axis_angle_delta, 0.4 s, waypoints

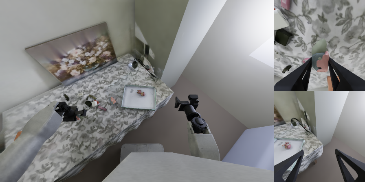R 449 -259 220, 93 -2 -36, -2 -100 2, 89. L 352 522 94, -1 7 -100, -100 -8 0, 45. Base. Head 0 60. Camera 161 60 825, 50 0 -87, 0 -100 0

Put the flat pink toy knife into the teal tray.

right position: 0.0 0.0 0.0
left position: 6.6 -12.6 -0.5; rotation: 0.03 0.07 -1.00 11.1; gripper: 0.0
base: 0.0 0.0 0.0
